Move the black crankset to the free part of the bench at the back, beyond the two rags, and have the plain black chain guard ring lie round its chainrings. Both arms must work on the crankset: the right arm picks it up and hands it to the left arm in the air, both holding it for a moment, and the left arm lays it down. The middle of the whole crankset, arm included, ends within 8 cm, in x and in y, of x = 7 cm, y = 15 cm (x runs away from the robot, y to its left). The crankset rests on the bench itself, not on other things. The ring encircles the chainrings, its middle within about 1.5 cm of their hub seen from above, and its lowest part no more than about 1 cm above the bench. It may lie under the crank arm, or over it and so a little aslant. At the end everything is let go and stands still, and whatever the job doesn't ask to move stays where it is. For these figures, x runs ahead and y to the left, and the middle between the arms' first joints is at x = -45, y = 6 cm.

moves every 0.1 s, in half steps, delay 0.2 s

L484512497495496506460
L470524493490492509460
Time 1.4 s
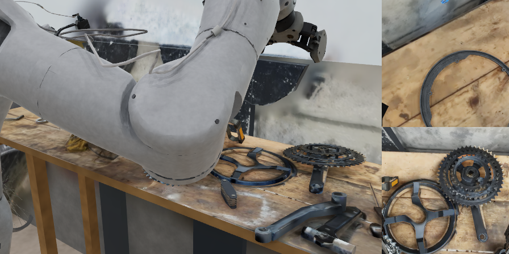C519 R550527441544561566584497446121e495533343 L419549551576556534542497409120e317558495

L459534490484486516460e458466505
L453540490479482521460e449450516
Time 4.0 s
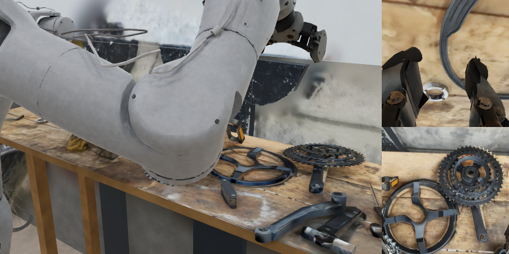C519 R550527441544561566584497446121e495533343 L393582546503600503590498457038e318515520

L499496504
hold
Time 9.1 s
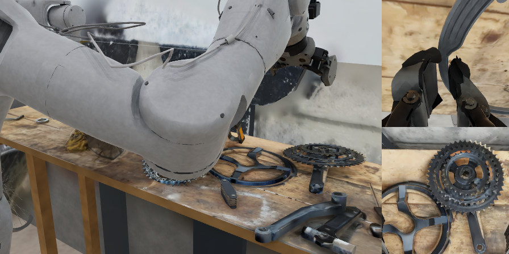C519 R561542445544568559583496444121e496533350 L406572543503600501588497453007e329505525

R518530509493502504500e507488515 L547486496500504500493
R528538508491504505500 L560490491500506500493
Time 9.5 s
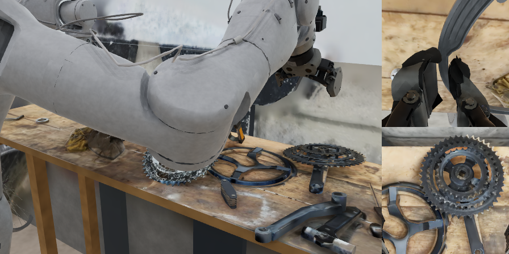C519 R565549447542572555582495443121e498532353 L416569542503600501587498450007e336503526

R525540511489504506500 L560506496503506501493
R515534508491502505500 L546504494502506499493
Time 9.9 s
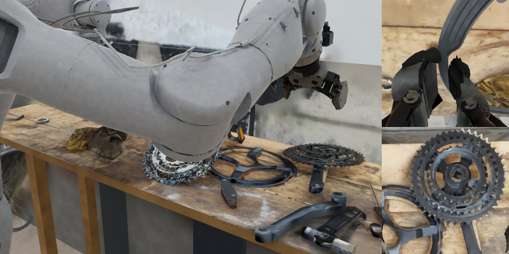C519 R568556449541577549581495441121e499532360 L426570540504600501585498447007e347501527

R516532510491502505500e507482527 L543524489e545486496
R517530507490502503500 L530530501
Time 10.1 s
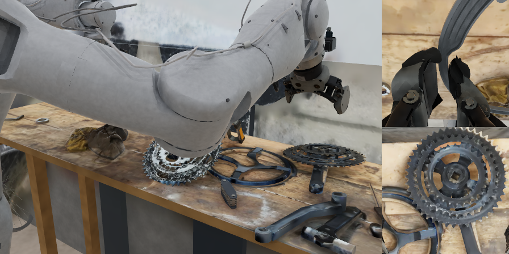C519 R571560450540580545579495439121e499531363 L431573538504600500584497446007e351500527

R521542508485506507500 L537544499502502499493
R513532508490504507500 L525538494
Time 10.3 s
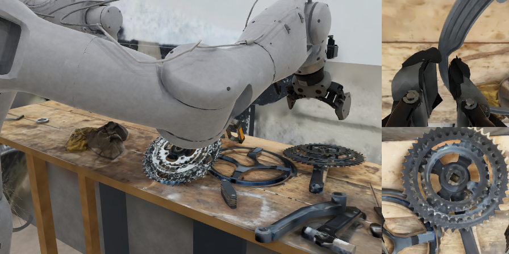C519 R573563450539582542579493439121e499529367 L434575539504600502584498446007e356501527

R511524507492504507500 L513538496
R514528504491504505500 L511542501e518506496
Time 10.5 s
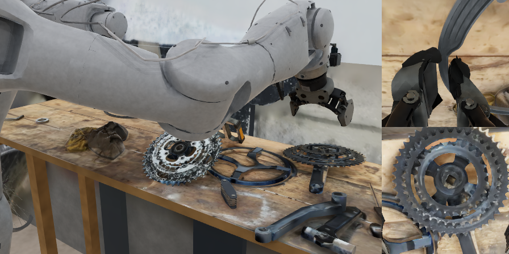C519 R574567451538585538578493438121e500528371 L437580537503600501583498444007e359503527

R509530508491502505500 L507544496e518504496
R508520504493504504500 L503530503
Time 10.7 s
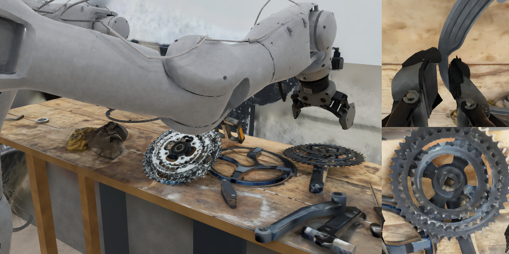C519 R575570451537586534577492437121e499527375 L439584537504600501583497445007e361504526

R507518502494502502500 L503516501
R504518501496502501500 L500508500
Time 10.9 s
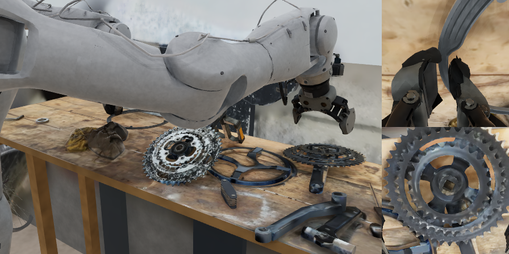C519 R576572452536588532577492436121e499526378 L439587537504600502583498445007e362504526

R504518501496502501500 L501504502
R504514501e499488511 L503504501
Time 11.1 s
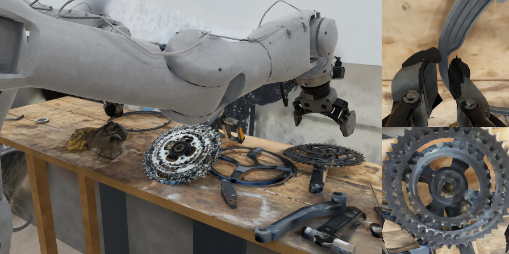C519 R577575452535589530576491436121e499526381 L439588537504600501583498445007e362505526

R503512501498500501500e501488508
R507510496 L500502500e506486498
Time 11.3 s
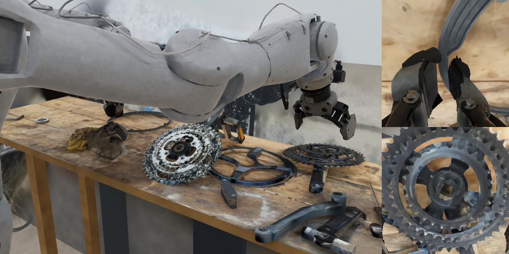C519 R576576453535589530576492436121e499526381 L439589537504600501583498445007e362505526

R504510499496502501500 L501502502e506486498
R501510502 L502500506
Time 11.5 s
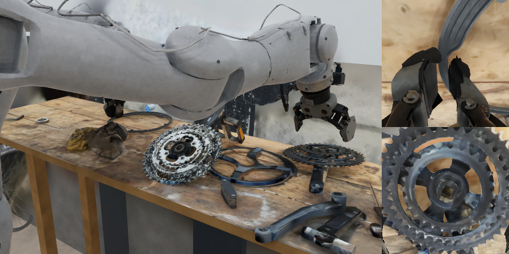C519 R577577452535589529576491436121e499525382 L439589537504600500583497445007e363504526

R501506502
hold
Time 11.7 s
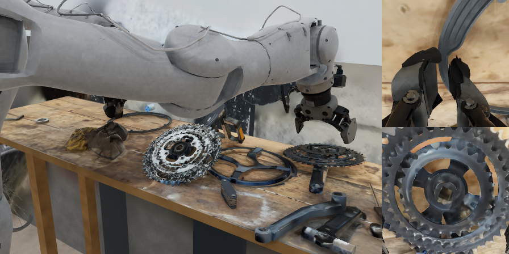C519 R577578452535590527576491435121e498525383 L439589538504600502583498444007e363504526

hold
hold
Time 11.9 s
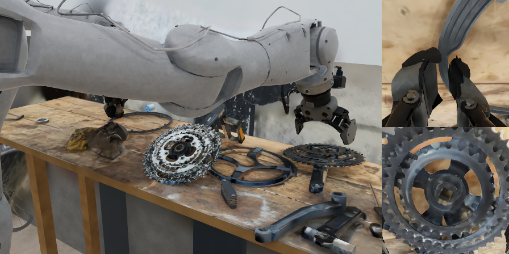C519 R578578452535590527576491435121e498525384 L439589538504600502583498444007e363504526

hold
hold
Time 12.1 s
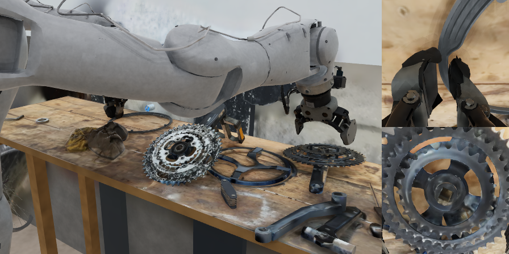C519 R577578452535590527576491435121e498525384 L439590537504600501583498445007e363504526

hold
hold
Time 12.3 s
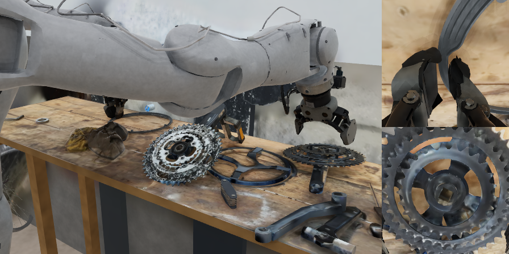C519 R578578452535590527576490435121e498525384 L439589537504600501583498445007e363503526

hold
R500506500 L500500500500500500529
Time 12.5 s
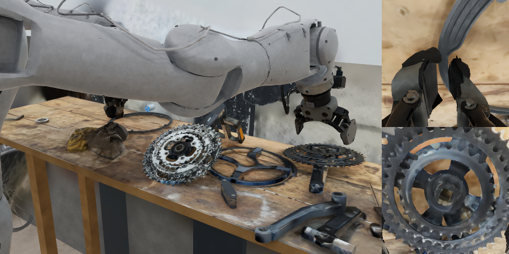C519 R578578452535590527576490435121e498525384 L439589537504600501583498445010e363503526

R500510500 L500500500500500500529
R500514500 L500500500500500500522
R499516498 L500496500500500500505
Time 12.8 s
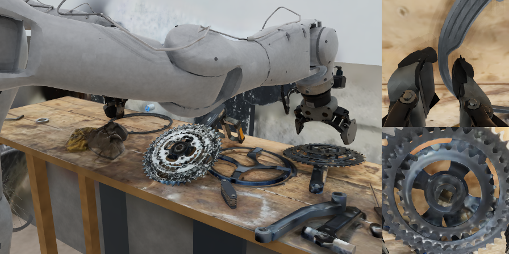C519 R578579452535590527576490435121e498525384 L439589537504600501583498445031e363503526

R497514499 L498490501
R499514498 L497488499
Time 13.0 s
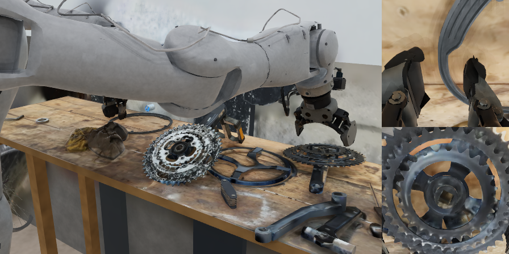C519 R578580452535590527576490435121e498525384 L439589538504600502583498445035e363503526

R499510498 L497492499
R499512498 L498492501500506500500e504482499
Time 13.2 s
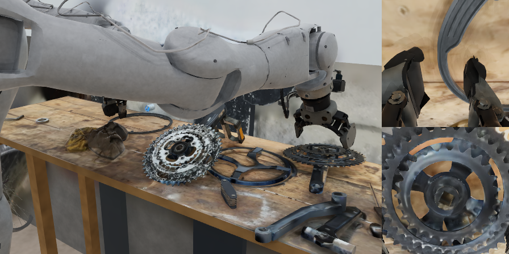C519 R578581452535590527576490435121e498525384 L440588537504600501583497444035e363503526

R499512498 L496490501500514500500e503478497
R499514496 L499486503503518501500
